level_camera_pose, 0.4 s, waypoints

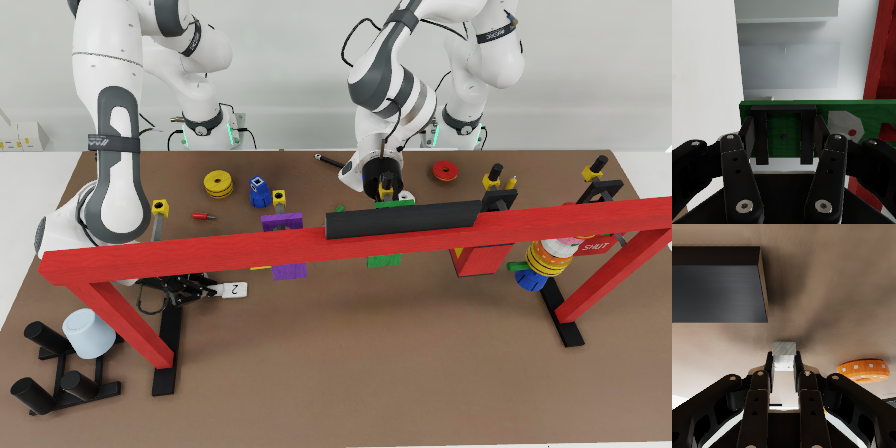R -270 854 433, 67 74 8, -12 0 99, 22. L 102 587 389, 3 2 -100, -2 -100 -2, 52. Camera 876, 1 81 58, 100 -2 0
R432714358567574508488500599022 L526647347503502400498400498052

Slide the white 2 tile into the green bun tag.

R449689357578560482487543589000 L525647347503502400498400498011
